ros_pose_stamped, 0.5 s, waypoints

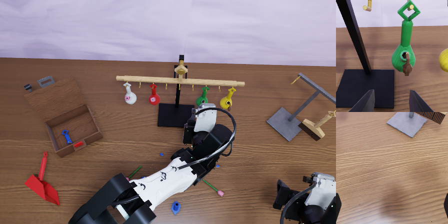R 203 -299 184, 76 -15 -63, -20 -98 0, 96. L 421 -48 158, 91 -2 -42, -3 -100 -2, 36. Camera 66 59 849, 47 -1 -88, 1 -100 2
right_pose: {position: {x: 0.2029, y: -0.2991, z: 0.1840}, orientation: {x: 0.897, y: -0.090, z: 0.430, w: 0.042}}
right_gripper: {position: 0.0957}
left_pose: {position: {x: 0.4212, y: -0.0479, z: 0.1575}, orientation: {x: 0.842, y: -0.018, z: 0.540, w: 0.002}}
left_gripper: {position: 0.0362}

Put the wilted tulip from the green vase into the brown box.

right_pose: {position: {x: 0.2029, y: -0.2991, z: 0.1840}, orientation: {x: 0.898, y: -0.091, z: 0.429, w: 0.041}}
left_pose: {position: {x: 0.4252, y: -0.0655, z: 0.1702}, orientation: {x: 0.823, y: -0.016, z: 0.568, w: 0.008}}
left_gripper: {position: 0.0366}
